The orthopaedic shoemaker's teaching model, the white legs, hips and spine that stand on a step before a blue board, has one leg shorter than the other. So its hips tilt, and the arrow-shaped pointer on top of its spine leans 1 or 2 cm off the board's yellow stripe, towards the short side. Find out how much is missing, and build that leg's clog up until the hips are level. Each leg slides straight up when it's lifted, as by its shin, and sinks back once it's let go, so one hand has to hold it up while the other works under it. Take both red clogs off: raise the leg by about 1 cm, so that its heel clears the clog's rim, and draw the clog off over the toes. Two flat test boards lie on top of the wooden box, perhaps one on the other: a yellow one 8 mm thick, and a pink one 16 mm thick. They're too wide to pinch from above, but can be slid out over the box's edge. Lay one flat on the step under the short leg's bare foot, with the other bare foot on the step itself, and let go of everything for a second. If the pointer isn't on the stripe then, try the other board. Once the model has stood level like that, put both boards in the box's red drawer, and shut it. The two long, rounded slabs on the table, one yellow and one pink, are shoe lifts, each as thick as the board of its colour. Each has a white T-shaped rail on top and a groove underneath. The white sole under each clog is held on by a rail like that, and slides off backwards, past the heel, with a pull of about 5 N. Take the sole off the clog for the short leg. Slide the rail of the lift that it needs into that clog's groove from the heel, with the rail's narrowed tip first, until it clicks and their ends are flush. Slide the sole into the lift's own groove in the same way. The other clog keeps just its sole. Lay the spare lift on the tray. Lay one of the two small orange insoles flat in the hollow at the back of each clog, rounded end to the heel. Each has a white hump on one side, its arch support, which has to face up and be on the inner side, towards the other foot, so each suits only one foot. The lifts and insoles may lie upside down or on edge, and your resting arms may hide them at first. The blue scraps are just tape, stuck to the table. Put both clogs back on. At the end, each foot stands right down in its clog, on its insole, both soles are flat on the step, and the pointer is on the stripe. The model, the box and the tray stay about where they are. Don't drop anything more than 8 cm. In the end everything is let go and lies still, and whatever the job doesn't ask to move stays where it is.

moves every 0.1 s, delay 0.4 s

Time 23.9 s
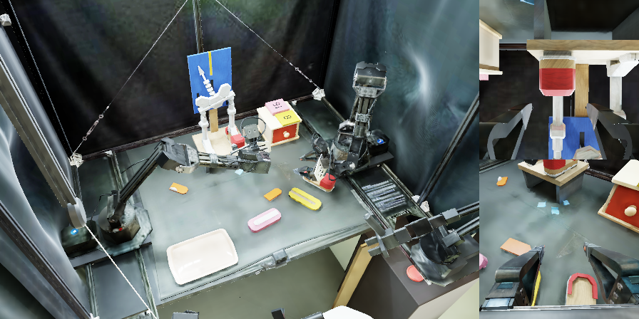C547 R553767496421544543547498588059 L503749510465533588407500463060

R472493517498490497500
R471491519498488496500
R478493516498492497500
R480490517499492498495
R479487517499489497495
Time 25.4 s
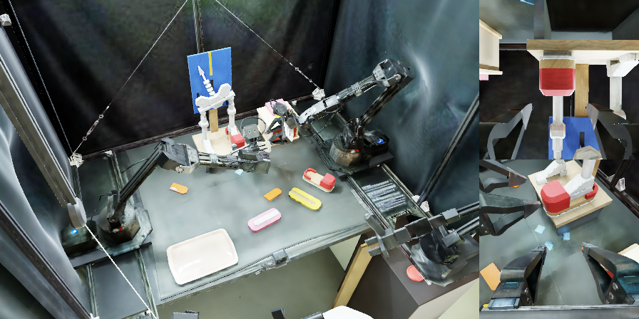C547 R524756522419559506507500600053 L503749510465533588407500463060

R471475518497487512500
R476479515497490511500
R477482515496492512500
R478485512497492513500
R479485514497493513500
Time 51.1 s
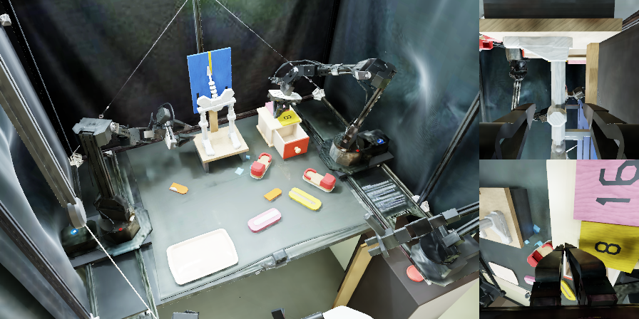C547 R538757550466593488586536535000 L456745520592519535464499593052

R503513498
R503514497
R503513497
R504514497
R504513497
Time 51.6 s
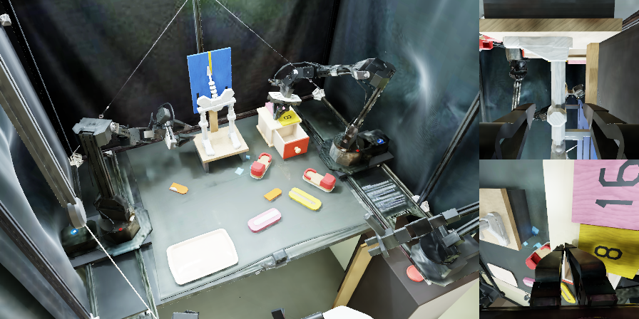C547 R538760550465593488586537535000 L456745520592519535464499593052

R503514497
R503511497
R504510497
R500500500500500500500
R500500500
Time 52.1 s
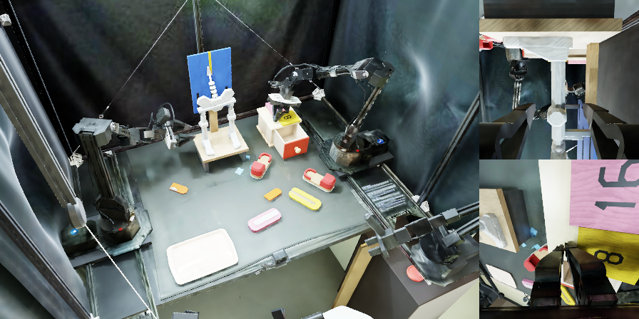C547 R538762550465593488586537535000 L456745520592519535464499593052

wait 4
R502502498
R503503497499499498500
R504503497
R505504496499499497500
R507504498
R509504499
R515504502
R520505506
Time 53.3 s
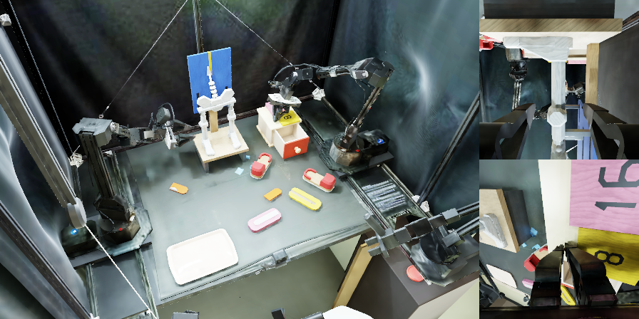C547 R538762550465593488586537535000 L456746520592519535464499593052

R523505507
R525505507
R525506506
R525506506
R521507503498500498500
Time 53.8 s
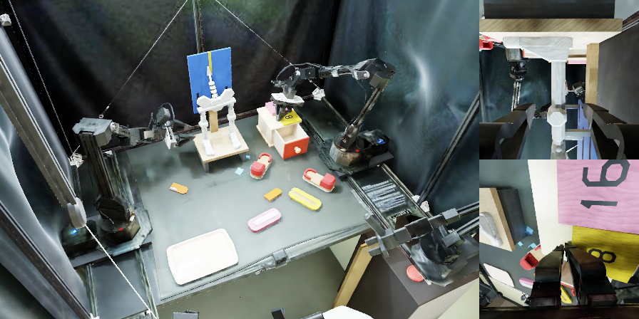C547 R542762551466593488586536535000 L456746520592519535464499593052

R516506501498500497500
R509502498
R505498496
R503490497498500501500
R502484499498500505500
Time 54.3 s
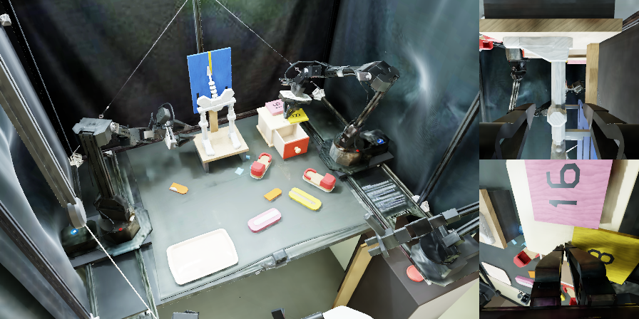C547 R550762555465593488586537535000 L456746520592519535464499593052

R510486504496500511500
R518490508494500515500
R525496509491501518500
R527499508490501519500
R527500508489501520500
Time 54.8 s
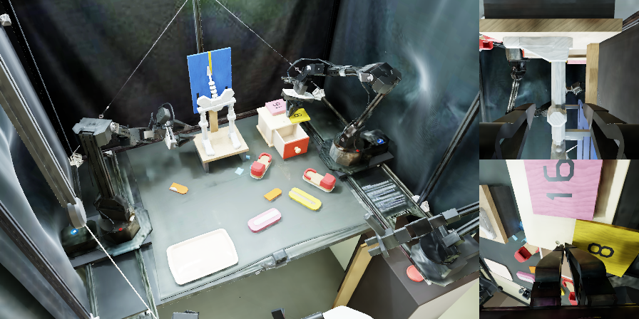C547 R552759554463592485585540535000 L456746520592519535464499593052

R526501506488501520500
R526503506487501520514
R526505506487500521507
R525507505487500521505
R523507504488500521500
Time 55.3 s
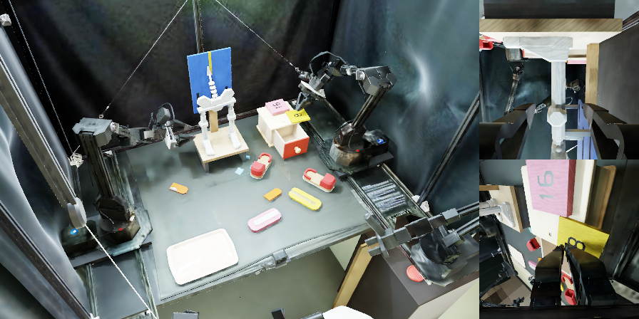C547 R562755560438576478569565531000 L456746520592519535464499593052

R514505502491500514500
R511504502492500514512
R510506502493499515512
R510505503493500514506
R508505502493500514516
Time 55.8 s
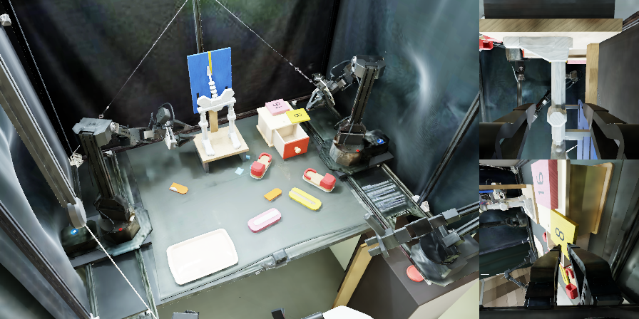C547 R573756563419550469546587519007 L456746520592519535464499593052

R505506501494500514515
R504506500494500513508
R503503499495500510500
R499503497494500513510
R497503497493499516510
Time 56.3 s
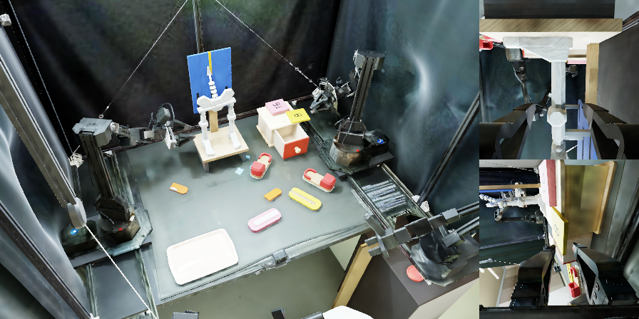C547 R577759565411530466528595512029 L456746520592519535464499593052

R497502497494499513506
R497500496495500510500
R496499496496500509500
R497499496497500506500
R498498496498499504500
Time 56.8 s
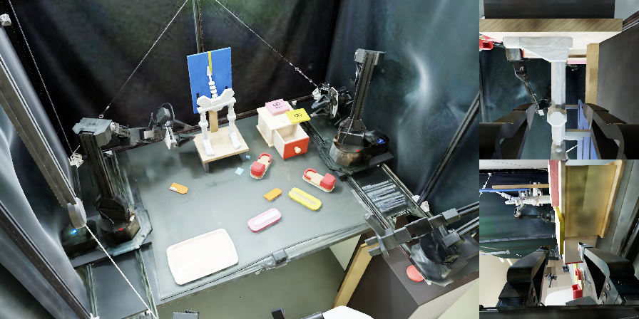C547 R577761565407511464510599505043 L456746520592519535464499593052

R498498496499499503500
R498498496
R498498496
R498499497
R498499497
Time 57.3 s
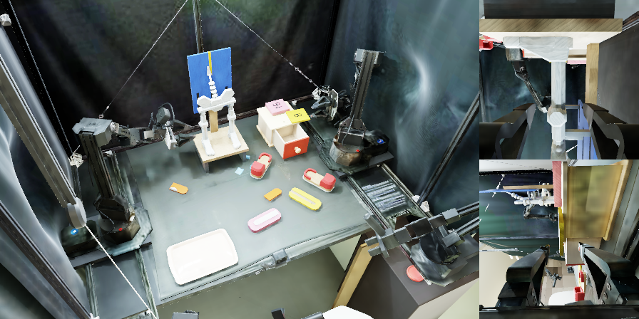C547 R577761565407503464503600502044 L456746520592519535464499593052

R499499497
R499499498
hold
hold
hold
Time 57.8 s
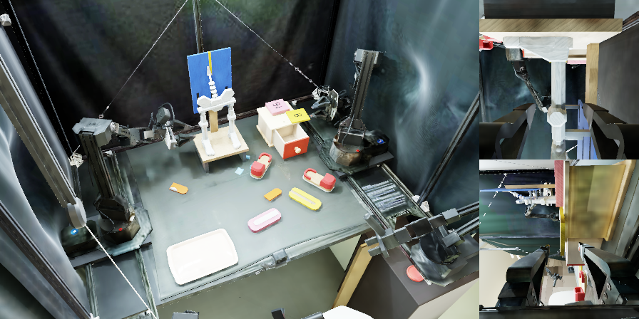C547 R577760565407502464501600502044 L456746520592519535464499593052

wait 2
R498500499500501500500 L504501501
R496500498 L507502503
R492500495500504499500 L515504506
R491499494500505499500 L520504508
R492499495501504499500 L518502508
R493499495501503499500 L515502508501500500493
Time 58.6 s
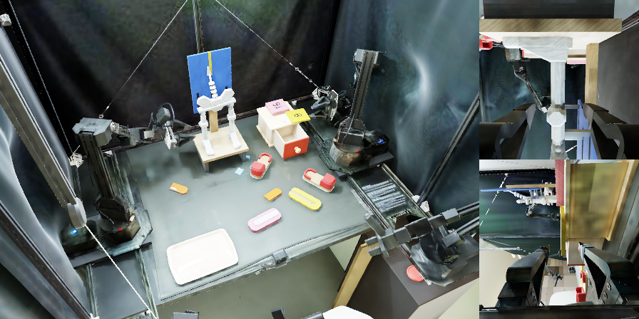C547 R576760564407501464501600501044 L456746520591519535464500593052

R494499496501503500500 L514500508501500500493
R494499497 L513500507
R495499497501502499500 L511501506
R495499497 L511500505
R497499498 L508499505
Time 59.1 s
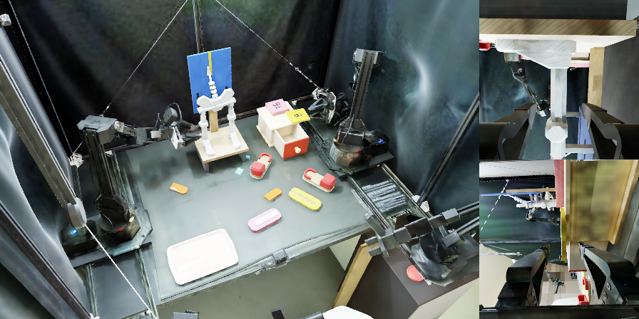C547 R573760562405501469501600500044 L463748522591520535464501593047

R497500498501502500500 L508498505
R497500498 L508500504
R497500499 L508499504
R498500499 L506498504
L504498503
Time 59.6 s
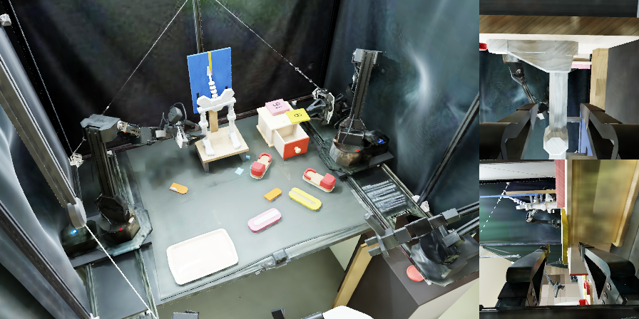C547 R570760561404501472501600500044 L466748523591520535464501593045

L503498502
L503498502
L503497502
L503498502
R500500499500500499460 L502498501502501500460
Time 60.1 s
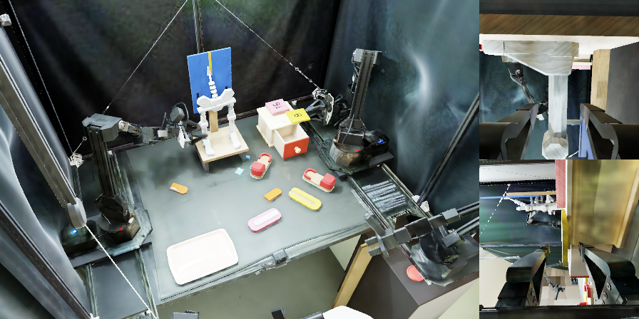C547 R570760560404500473501600500044 L468749524591520535464501593045

R500500500500501499460 L501498501501500500460
R500500500500501500471 L500499500500500500470
R501500501500500500491 L499499501500500500483
R501500501500500500494 L499499501500500500483
R501500501500500500494 L499499502500499500483
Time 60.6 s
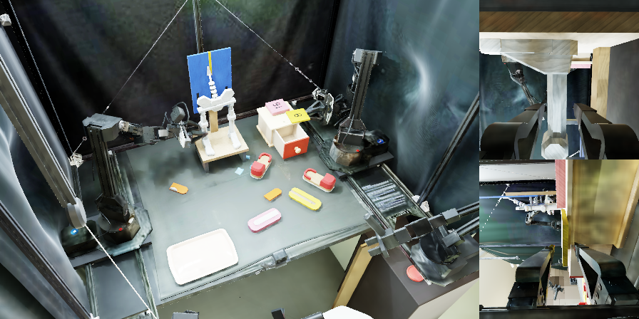C547 R569760560404501473501600501019 L469749524592520535464500593024

R500500500500500500494 L499499501
L499498501
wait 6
L499499502
R502495501 L499496501
R503491501 L499493501
R496482506498503499494 L500485501
R490475510496505499494 L500476501
R478475513495507499494 L500473500
R469478513494508498494 L500473500
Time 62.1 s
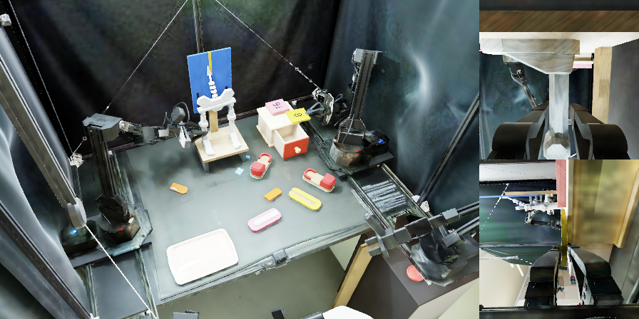C547 R570759560404502473501600500008 L469748524592520535465500594018

R464480513493509498494 L500475500
R476487509495506499494 L500479500
R476489511495507498494 L500484500
R471488514493509497494 L500485500
R463486513492510497494 L500484500
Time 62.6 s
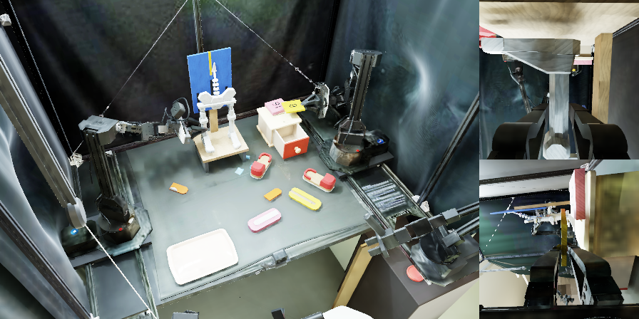C547 R562750565402503481504600492008 L469743524591521535464500593018

R474490509495507498494 L500487500
R474490510494508498494 L500489500
R470488513492511497494 L500490500
R466486511491511496494 L500491500
R465485510490512496494 L500490500
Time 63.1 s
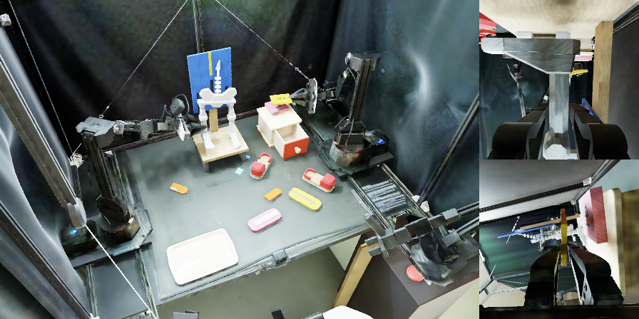C547 R550745569401505491507598481008 L469740524591521535464500593018

R464484511490513496494 L500490500
R471487510492511496494 L500492500
R471484508492512496494 L500495500
R468480509490515495494 L500498500
R465477503489516494494 L500498500
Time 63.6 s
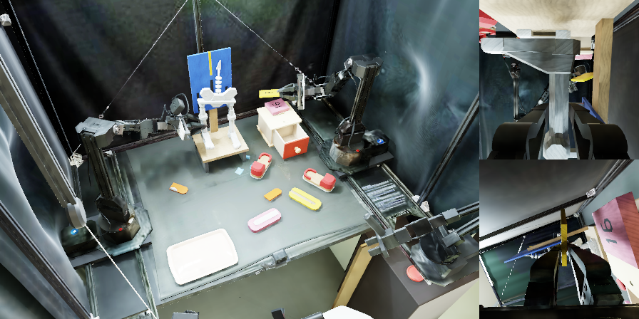C547 R536740574401511506509594466008 L469739524591521535464500593018

R466477498489517493494
R471478492489517492494
R475478487490517492494
R481480478491517491494
R485482470492517491494
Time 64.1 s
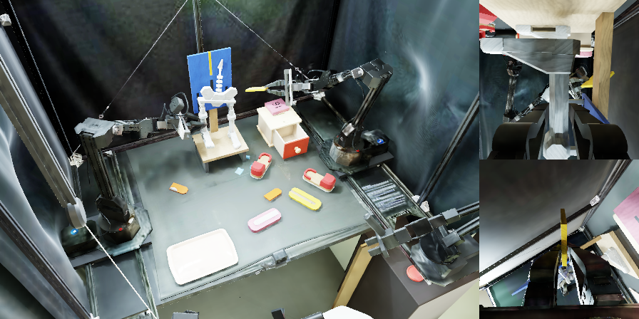C547 R523736575406524522509585449008 L469737524591520535464500593018

R490486478496511494494
R494489476498509495494
R498492474499511495494
R497492468501509494494
R498493465503507495494
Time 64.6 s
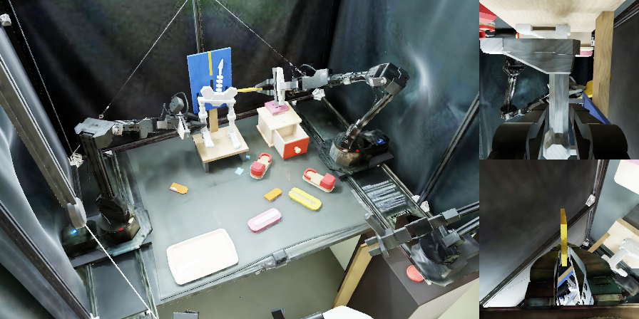C547 R515731566418542538507574434008 L469737524591520535464500593018

R500496466503507495494
R500497463504507496494
R498495475503504498494
R498499475504503498494
R498501473505504498494
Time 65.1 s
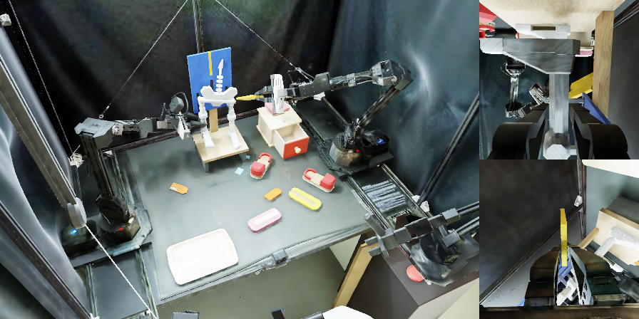C547 R515731552428551547505572430008 L469737524591520535464500593018

R497504462507503497494
R496501470506502498494
R495502471506502499494
R494504470507502499494
R494506461509501499494
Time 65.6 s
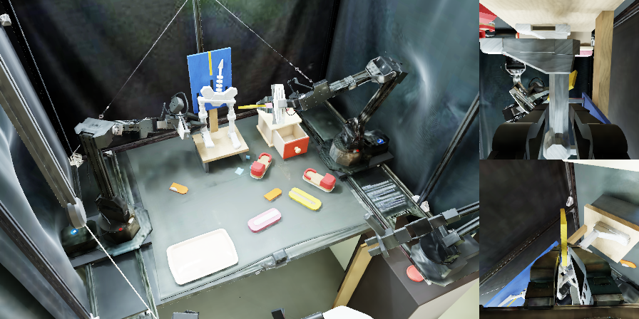C547 R517733539434553554505574433008 L469737524591520535464500593018

R494503471507501500494
R491503472508500501494
R488506471509501501494
R486510463511500500494
R489506472509500501494
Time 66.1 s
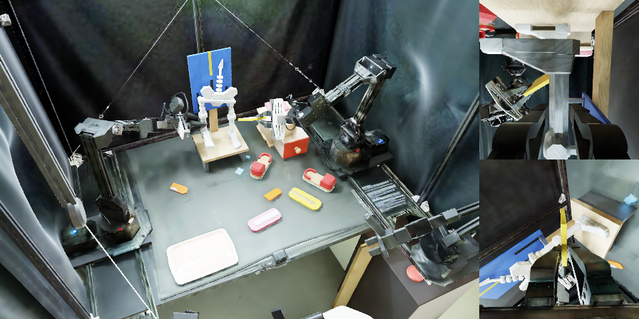C547 R516737525437550559507579440008 L469737524591520535464500593018

R486507474510500502494
R482510473512500502494
R479513467513499502494
R485508475510498502494
R483509478510498502494
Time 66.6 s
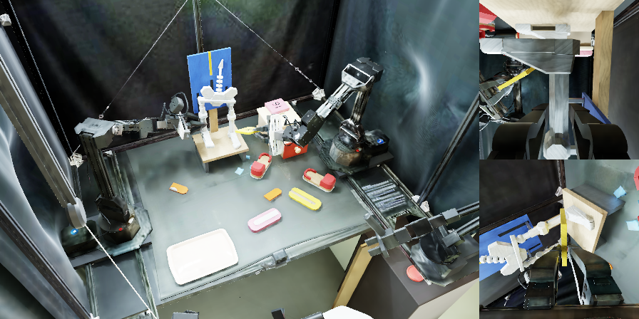C547 R513742513438544565508586450008 L469737524591520535464500593018

R479513477512498502494
R476516472514498503494
R482509478510498503494
R484509481509498503494
R483508482509498503494
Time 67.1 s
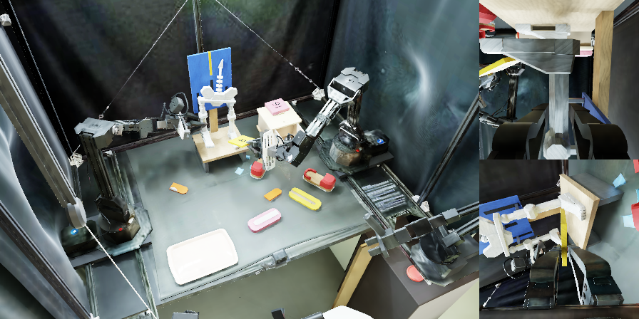C547 R506749503437534570510593464008 L469737524591520535464500593018

R484509483509498503494
R486506484508498503494
R488504487507499503494
R491500489505499503494
R492499491504499503494
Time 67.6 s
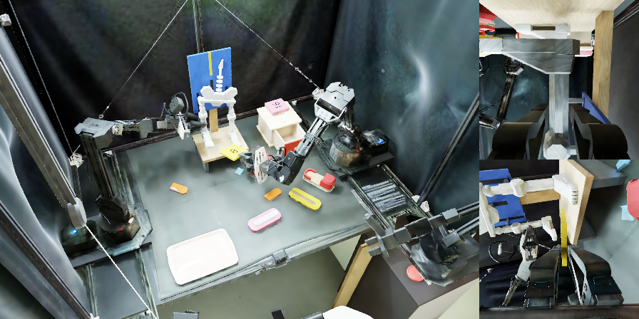C547 R498756496434523572511597479008 L469737524591520535464500593018

R493498491504499502494
R493498491504499502494
R493498492504499502494
R493498492504499502494
R494497492503499502494
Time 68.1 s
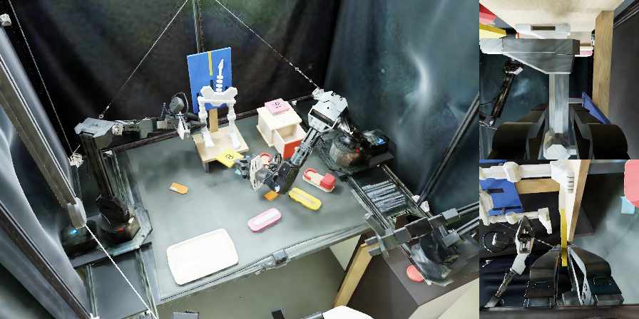C547 R494760492433517572510599486008 L469737524591520535464500593018

R497496494503499502494
R498494496502500502494
R498493496
R499493496
R499493496
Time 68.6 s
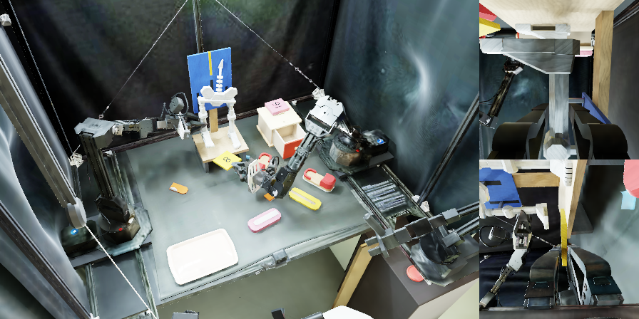C547 R492762491432514572511599490008 L469737524591520535464500593018

R499495496
R499497498
hold
hold
hold
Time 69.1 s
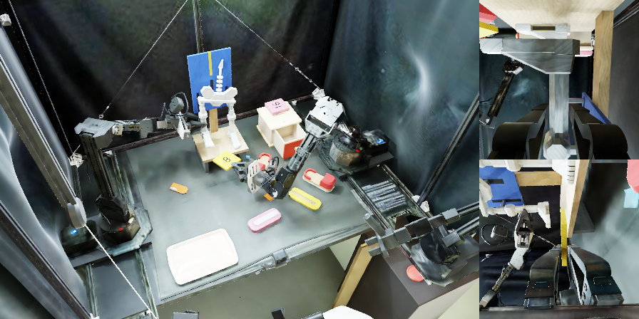C547 R492761490432513572510599491008 L469737524591520535464500593018

hold
R499501502
R498500503
R496500506
R494501507
R493501508
R493502511500500500494
R493501511
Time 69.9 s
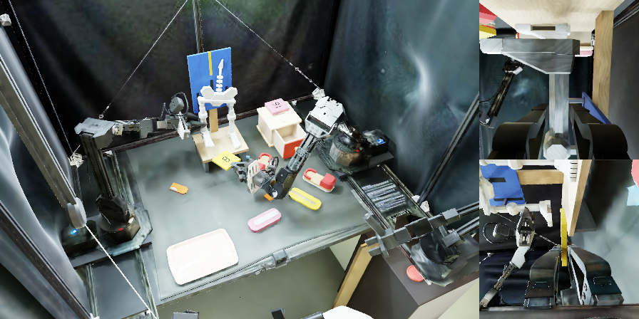C547 R491760489431512572509599492008 L469737524591520535464500593018

R494502511
R494502511
R494502511
R494502511
R495502511
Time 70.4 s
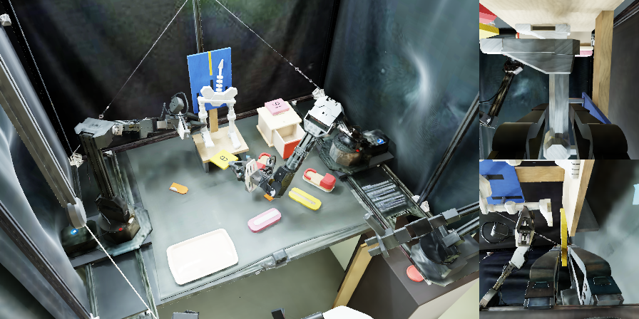C547 R489760491430512571509599492008 L469737524591520535464500593018

R494501511
R494501510
R494502511
R493502510
R494503510
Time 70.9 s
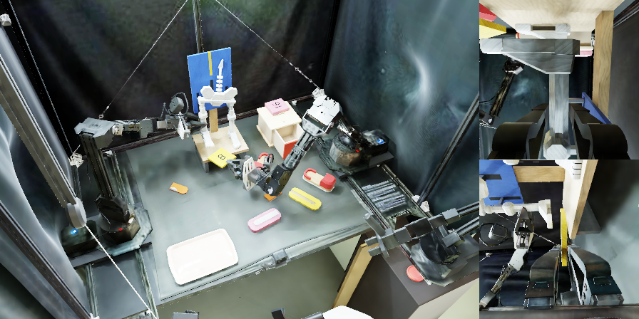C547 R487760493430512571509599492008 L469737524591520535464500593018

R494503511
R494503510
R494502510
R493502510
R493503509
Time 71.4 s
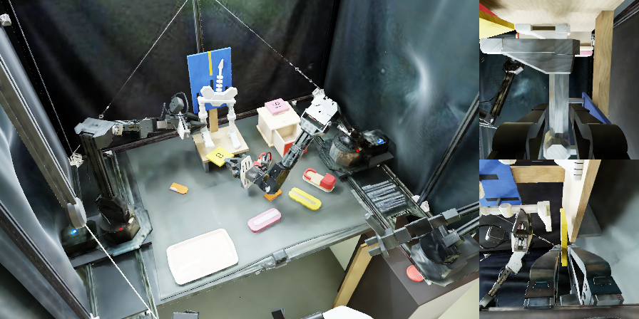C547 R485761496430512571509599493008 L469737524591520535464500593018

R494502510
R493502510
R493503511
R494503510
R493502510
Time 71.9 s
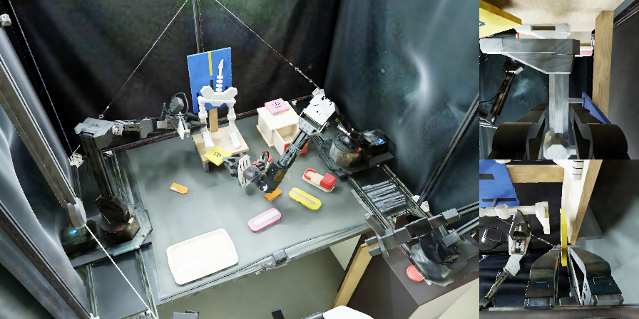C547 R482762498430512571510599493008 L469737524591520535464500593018

R493502510
R494502510
R494502510
R493503510
R493503511
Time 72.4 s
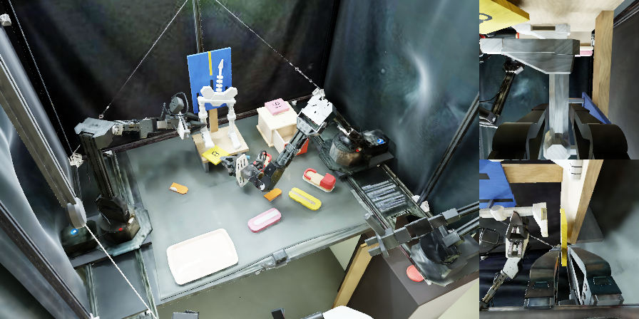C547 R480763500430512571510599493008 L469737524591520535464500593018

R494503510
R494504509
R495504509
R496504508
R497506508
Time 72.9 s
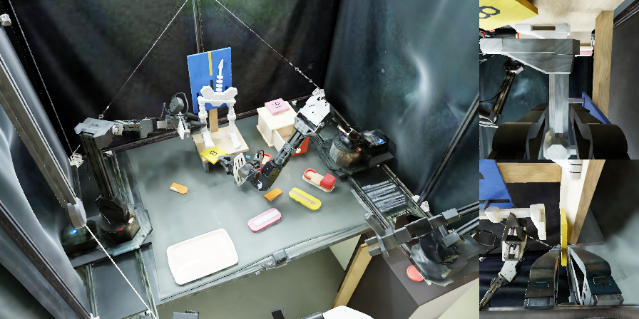C547 R478765502431512571510599493008 L469737524591520535464500593018

R498505507
R499504507
R499504508
R499504508
R499504507
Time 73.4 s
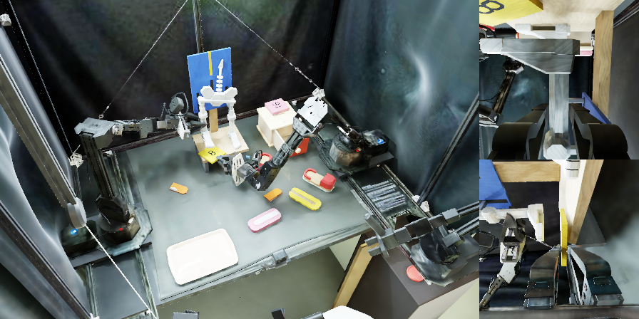C547 R477765503430511571509599493008 L469737524591520535464500593018

R500503506
R500503506
R500503505
R500503505
R500502504
R501503503
R501503503
R501501503 L499505500
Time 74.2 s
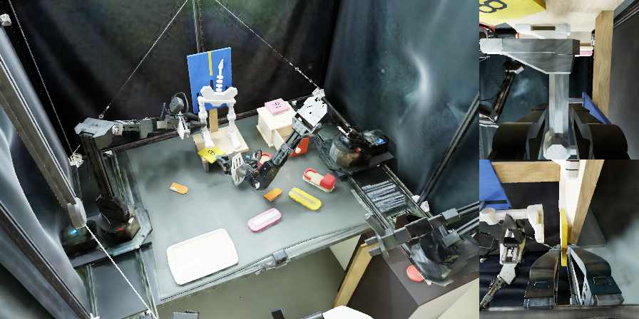C547 R476766504430511571508599492008 L469737524591520535464500593018

R501501503 L500509500
R501502503 L499519499
R501503502 L498529499
R501502502500500500509 L498530498
R501502502 L498526498
R501501501500500500518 L498518498
R501499500501500500517 L497512498
R501497497501499501510 L498509498
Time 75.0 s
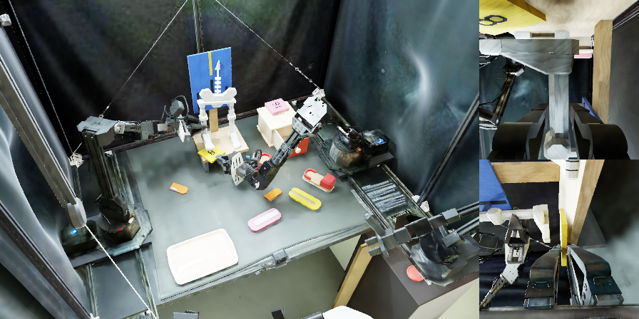C547 R476766504430511571508599492008 L469741524592519535464498593018

R500496495 L498508498
R500497496 L497509498
R500497496 L497508498
R500498497501499500505 L498507498498500500520
R500498497500499500505 L498505498499500500520
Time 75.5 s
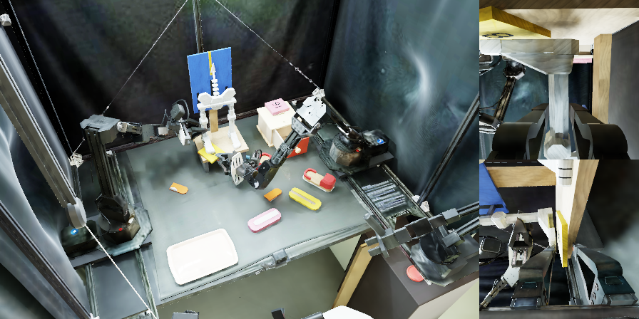C547 R476767506431513572509599491025 L469745524592519535464498593018

R500499497 L498505498499500500515
R500499497 L498504499
R500499498 L499502499
R500499498
R500498498
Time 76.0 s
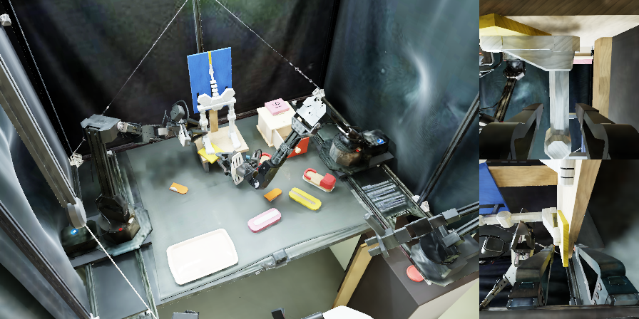C547 R476767506431512572509599492029 L469746524592519535464499593036

R502498497 L500500500500501500508
R504497495 L500501500499501500508
R508497490 L496499498500500500505
R511495487 L491497497
R510495488 L486496495
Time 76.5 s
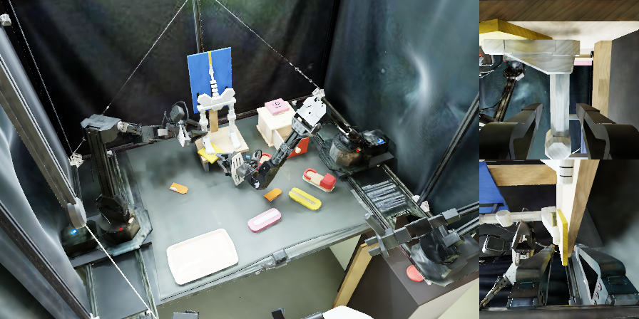C547 R476767505431512571509599492029 L468747524592519535464499593038

R506496493 L485492494
R504497498 L485490494
R503497500 L488491494
R503497499 L491492495
R502496499 L494493496
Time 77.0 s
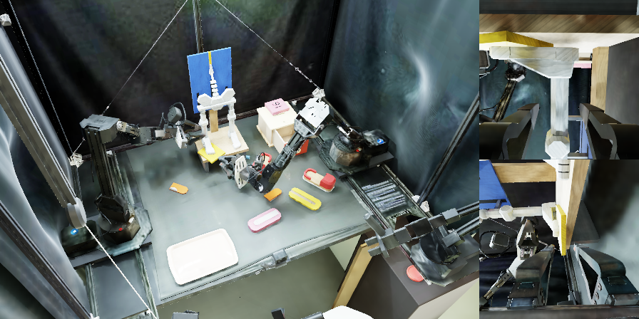C547 R479767501430512571509599492029 L465748523592520535464500593044

R501496500 L495493496
R501497501 L494493496
R500497501 L493492496
R501498501 L493493497
L496494498
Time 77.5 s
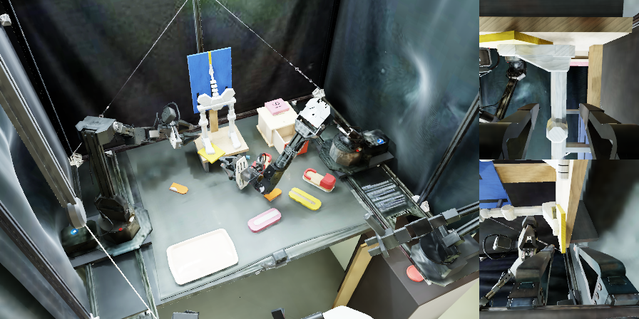C547 R480767500430512571509599492029 L460747521592520535464500593044

L498495498
L500495498
L500494499
L500495499
L500494499
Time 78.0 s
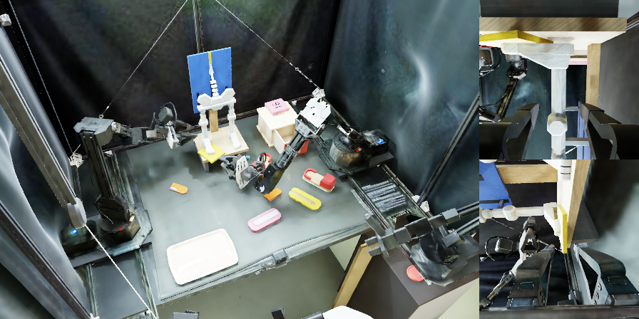C547 R481766500431512571509599492029 L458746520592520535464500593044

L500497499
L500497499
hold
hold
hold
hold
